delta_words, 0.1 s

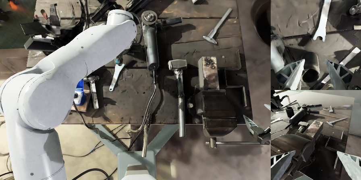R 402 685 106, -33 59 74, 91 -1 42, 82. L -50 780 374, 0 98 20, -99 -2 12, 42. Camera 888, 0 97 26, 100 0 0

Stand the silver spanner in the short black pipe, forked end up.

L left 23 down 28 near 40 tipnear 5 cw 6 open 1
